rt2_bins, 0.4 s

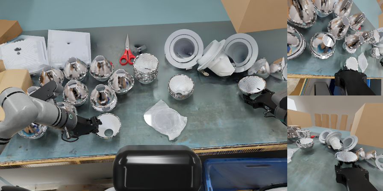R 463 -391 42, 80 30 -51, 40 -91 10, 54. L 316 162 69, 24 -39 -89, 30 -84 45, 3. Camera -82 12 879, 55 -1 -84, -2 -100 0

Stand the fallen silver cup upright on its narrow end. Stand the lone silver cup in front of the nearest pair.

0 122 126 126 146 105 120 85 127 132 127 128 128 128 255
